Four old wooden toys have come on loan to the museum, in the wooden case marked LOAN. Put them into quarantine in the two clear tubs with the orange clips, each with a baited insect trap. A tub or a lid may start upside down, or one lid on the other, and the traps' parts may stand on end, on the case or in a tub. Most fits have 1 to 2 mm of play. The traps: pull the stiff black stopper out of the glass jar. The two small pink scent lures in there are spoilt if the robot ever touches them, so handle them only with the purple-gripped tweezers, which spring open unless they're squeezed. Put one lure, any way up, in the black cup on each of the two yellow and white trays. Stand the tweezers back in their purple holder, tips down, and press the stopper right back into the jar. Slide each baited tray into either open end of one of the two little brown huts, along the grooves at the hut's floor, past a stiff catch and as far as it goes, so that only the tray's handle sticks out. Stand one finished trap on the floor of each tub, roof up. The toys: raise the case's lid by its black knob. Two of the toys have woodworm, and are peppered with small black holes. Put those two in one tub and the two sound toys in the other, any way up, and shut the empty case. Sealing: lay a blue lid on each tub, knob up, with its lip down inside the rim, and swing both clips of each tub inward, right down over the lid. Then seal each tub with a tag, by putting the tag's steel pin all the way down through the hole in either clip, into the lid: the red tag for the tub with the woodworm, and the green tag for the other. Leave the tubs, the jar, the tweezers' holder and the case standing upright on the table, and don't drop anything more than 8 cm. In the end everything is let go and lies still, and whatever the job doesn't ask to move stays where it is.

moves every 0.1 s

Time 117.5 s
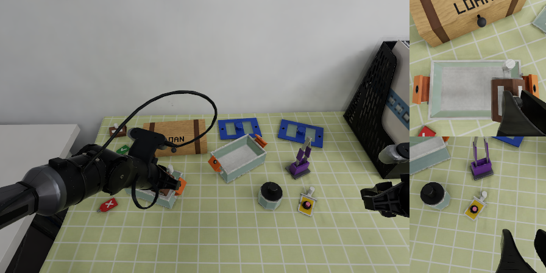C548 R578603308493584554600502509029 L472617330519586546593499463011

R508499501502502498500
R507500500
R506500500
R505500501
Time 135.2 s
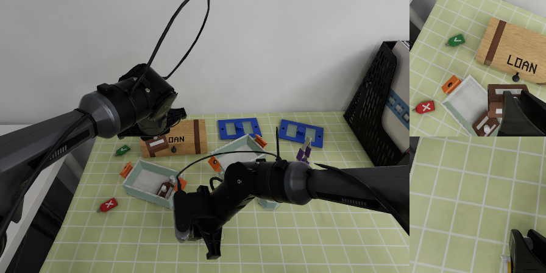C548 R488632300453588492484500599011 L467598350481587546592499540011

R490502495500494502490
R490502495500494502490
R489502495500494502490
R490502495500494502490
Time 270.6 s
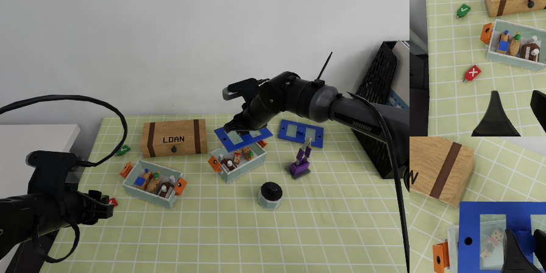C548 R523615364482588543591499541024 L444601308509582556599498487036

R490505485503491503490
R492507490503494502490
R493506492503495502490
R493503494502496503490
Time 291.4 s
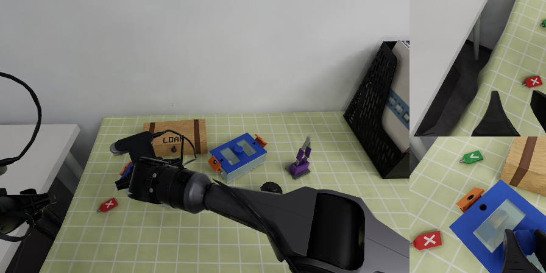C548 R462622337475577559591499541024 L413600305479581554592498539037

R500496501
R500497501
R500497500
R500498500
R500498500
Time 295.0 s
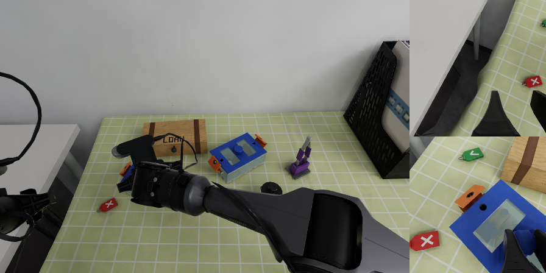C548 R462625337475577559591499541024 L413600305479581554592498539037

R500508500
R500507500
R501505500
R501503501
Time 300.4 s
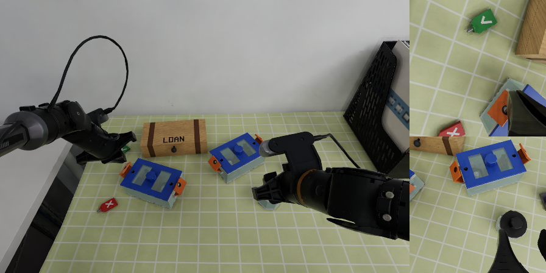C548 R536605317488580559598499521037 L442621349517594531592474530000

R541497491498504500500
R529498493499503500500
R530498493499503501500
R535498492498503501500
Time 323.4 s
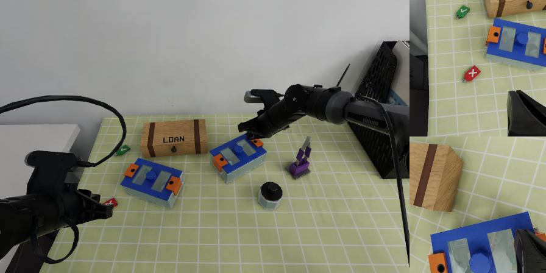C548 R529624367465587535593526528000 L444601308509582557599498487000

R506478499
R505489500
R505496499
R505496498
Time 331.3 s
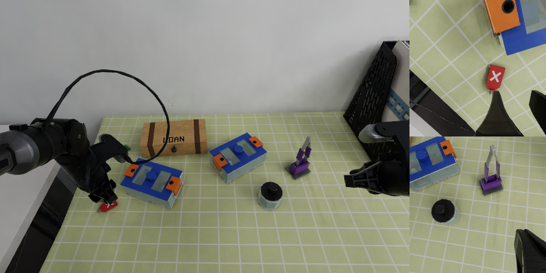C548 R573601316490583555599504511000 L438624322497600504575505435036

R521507475500502496500 L496509500490508505506
R519508478499501497500 L496508500491507505500
R516508481499500497500 L497507499492506505500
R512508485 L498505498494505504500
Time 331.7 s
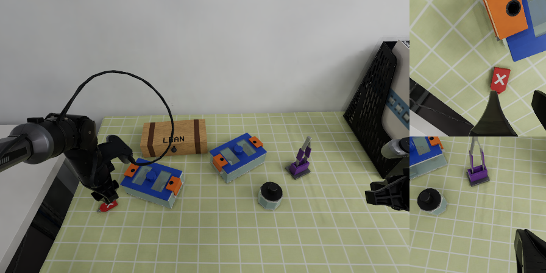C548 R580601309495582557600500509000 L437626324493600498571504430039

R505507490 L497506498493506504500
R501507494 L496506499492507504500
R499506496 L496507499491507505500
R499507497 L496507499491507505500
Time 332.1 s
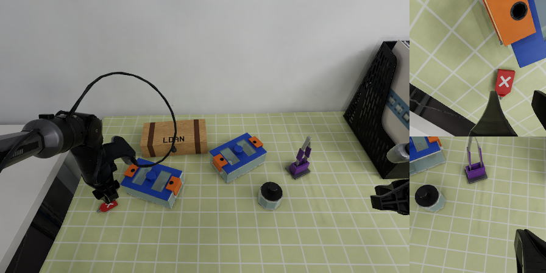C548 R581601308495582557600499510000 L436629325489599494567502425039

R499507497 L496507499491507505500
R499507497 L497506499492506504500
R499505498 L498504497494504503500
R499503499 L498501496496503503500
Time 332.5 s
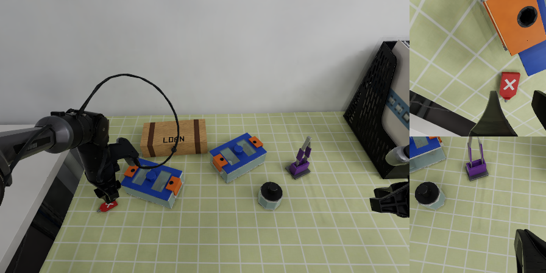C548 R581602307494583556599500510000 L435631326486599490563500422039

L498500495496502502500
L499500495496501502500
L499500495497501502500
L499499495497501502500
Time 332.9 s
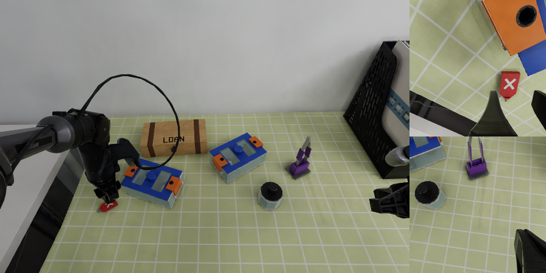C548 R581602307494583556599500510000 L435631326485598489562500422039

L499499496
L499500497
hold
hold
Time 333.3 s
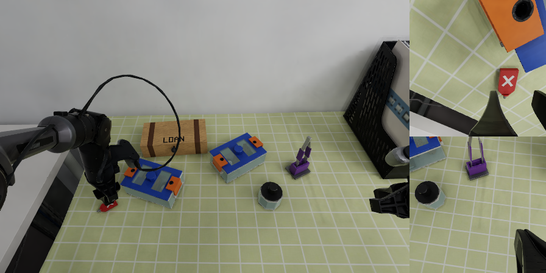C548 R581602307494583556599500510000 L435631325484598487561499421039

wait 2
L499507499
L498514498
L498517498
L498518499
L498514500
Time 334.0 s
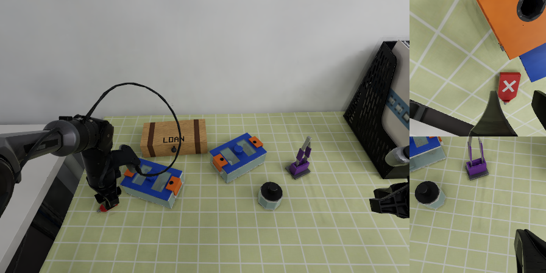C548 R581602307494583556599500510000 L435635324484598485561498421039

L498512500
L498511499
L498511499
L498512499
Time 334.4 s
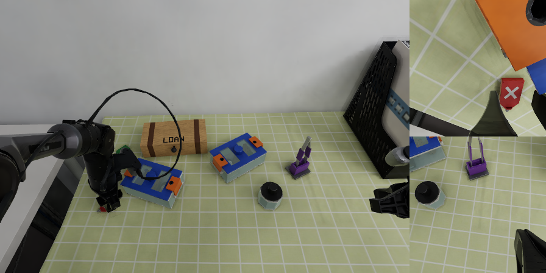C548 R581602307494583556599500510000 L435638323484598486561498421039

L498511499
L498508499
L498505500
L498503500
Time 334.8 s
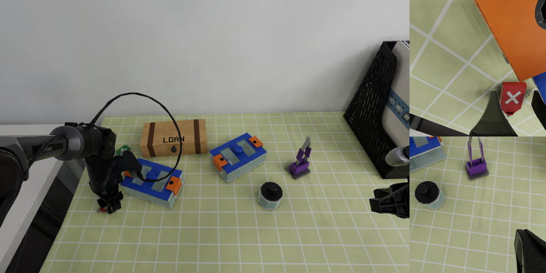C548 R581602307494583556599500510000 L434639323484598486561499420039

L498503500
L498503500
L498503500
L499502500
hold
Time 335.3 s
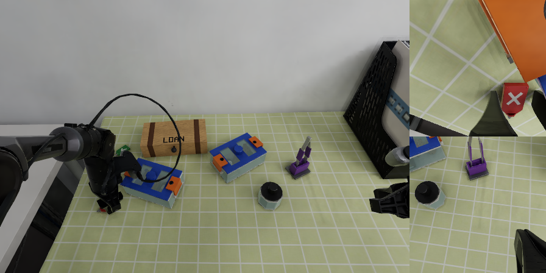C548 R581602307494583556599500510000 L434640323484598486561499421039

hold
hold
L500500499499500500472
L500500499499500500472
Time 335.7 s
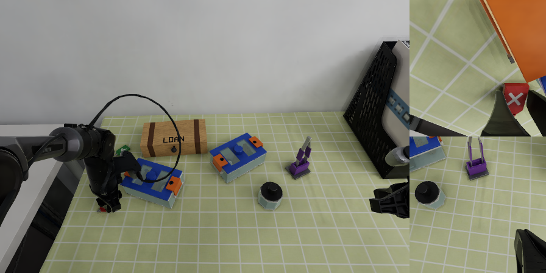C548 R581602307494583556599500510000 L434640323484598486561499421025

L500500500500500500484
L500500501500500500489
L500500500500500500490
L500500500500500500490
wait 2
L500489500
L501477499
L503461500501500498490
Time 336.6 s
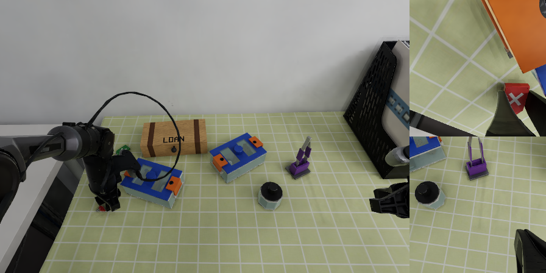C548 R581602307494583556599500510000 L434637323484598487561499421023

L506448501502500498490
L520443507508498494490
L533442511514497490490
L540453515516498488490
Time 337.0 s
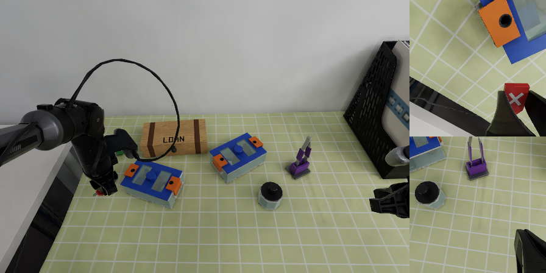C548 R581602307494583556599500510000 L439621327490599496563504422023

L542464518516498488490
L539473518514499489490
L539480522514499489490
L541483527515500489490
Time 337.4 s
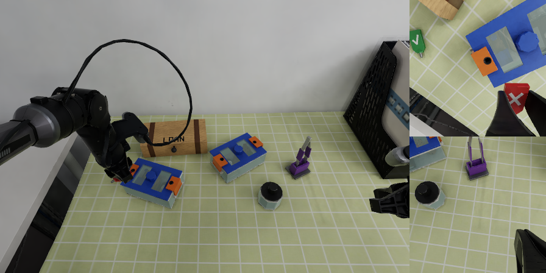C548 R581602307494583556599500510000 L450614332500600509565507424023

L543486529516500488490
L532489521512500491490
L532493522511500491490
L535495524511501491490
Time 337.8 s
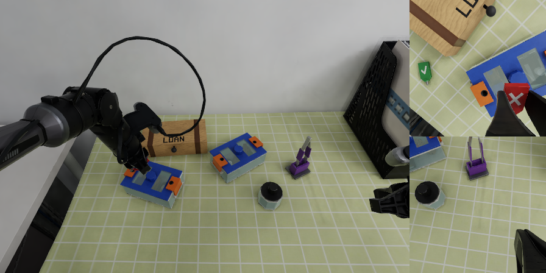C548 R581602307494583556599500510000 L460612338509597521565510425023

L541496528512501489490
L533496522510501491490
L534495522510500491490
L537495524511499490490
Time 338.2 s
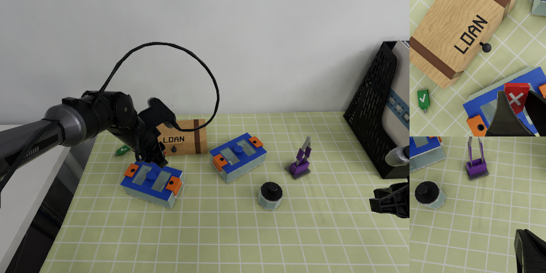C548 R581602307494583556599500510000 L470613345517594530565512425023

L543495527512499489490
L534494521510499490490
L535493520510499490490
L538492521511499489490
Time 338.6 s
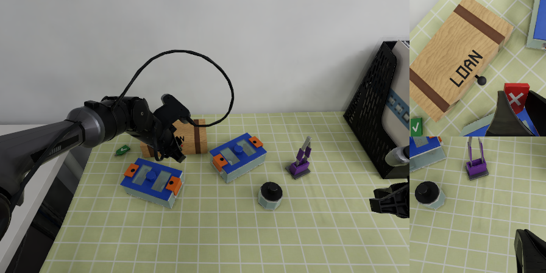C548 R581602307494583556599500510000 L480614351525589539567513427023

L545492524513498487490
L535492519511498490490
L535490519511498489490
L538490519511497488490
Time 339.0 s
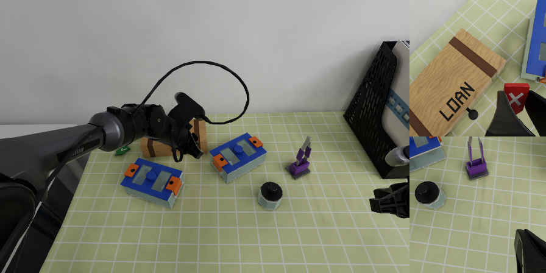C548 R581602307494583556599500510000 L491615356533581548569513429023

L543489521513497487490
L547488521514496485490
L547487520515495484490
L541486518513495486490
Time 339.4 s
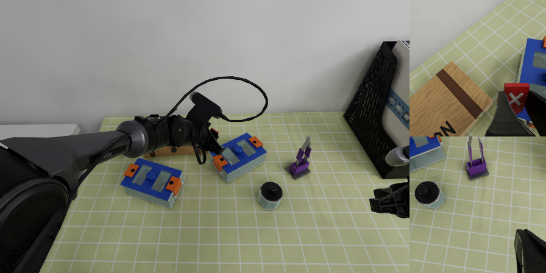C548 R581602307494583556599500510000 L504615361541570558574512434023

L541485516514494485490
L543484516515493484490
L535485512513493486490
L534485510513492485490
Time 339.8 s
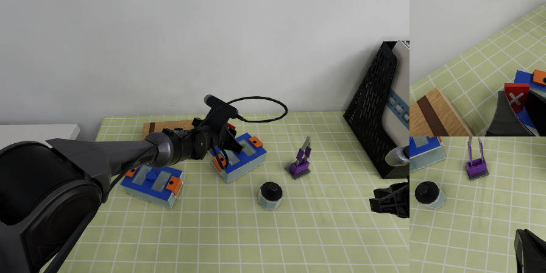C548 R581602307494583556599500510000 L516614365545556569579510440023

L535484509515491484490
L537484507517489483490
L535484504518488482490
L523485502513491487490
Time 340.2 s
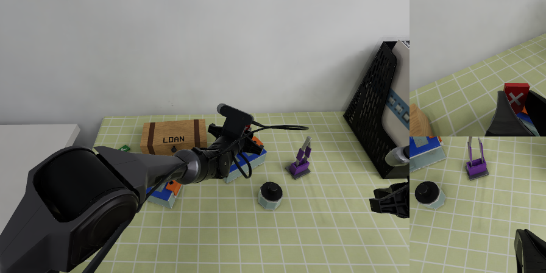C548 R581602307494583556599500510000 L527614366545538581586506450023

L517485499513490487490
L515485496513489487490
L512485497512490488490
L510490495510493491490
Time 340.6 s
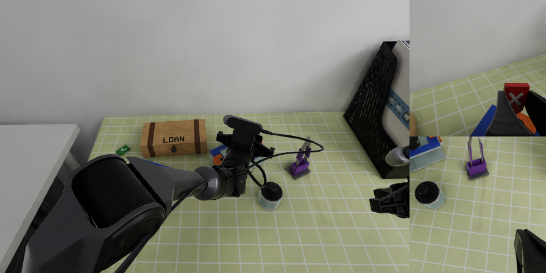C548 R581602307494583556599500510000 L531613365539524589591502459023

L507493496508495493490
L505495497507495494490
L505496497506496495490
L505496497506496495490
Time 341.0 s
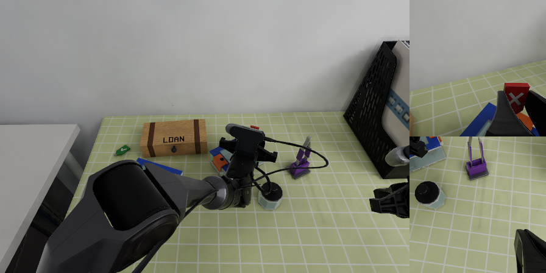C548 R581602307494583556599500510000 L532615364536518591593502463023

L505496497506496494490
L505495497505497495490
L504493497504498496490
L503490499503499496490
